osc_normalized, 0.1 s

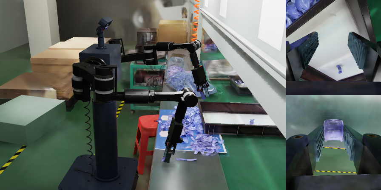R 488 -470 51, -23 -4 -97, 16 -99 0, 29. L 710 179 150, 33 -10 -94, 49 87 8, 48. Base. Camera 543 -1768 856, -13 93 -34, 99 13 0

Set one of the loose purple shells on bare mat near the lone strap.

[0.000, 0.000, 0.000, 0.000, 0.000, 0.000, 0.57, -0.053, -0.034, -0.020, 0.019, 0.029, -0.006, -0.18, 0.000, 0.000, 0.002]
